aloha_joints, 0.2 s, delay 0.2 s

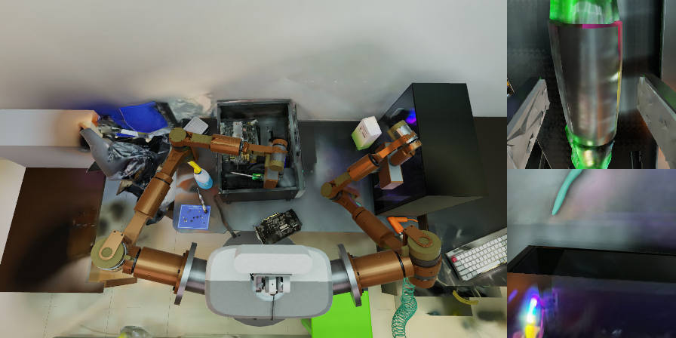R joints 146 -108 -41 -115 118 -139 28, 343 -453 251, -3 1 -100, 100 1 -3, 84. L joints 3 99 -14 -79 -87 96 -5, 342 -18 217, -9 9 -99, -99 9 10, 39. Camera -2 42 1373, 31 0 -95, 1 -100 0
[0.060, 1.736, -0.251, -1.387, -1.524, 1.671, -0.081, 0.46, 2.552, -1.887, -0.713, -2.014, 2.063, -2.434, 0.492, 1.00]

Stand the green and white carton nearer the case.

[0.020, 1.722, -0.241, -1.395, -1.569, 1.663, -0.085, 0.77, 2.552, -1.887, -0.713, -2.014, 2.063, -2.434, 0.492, 1.00]
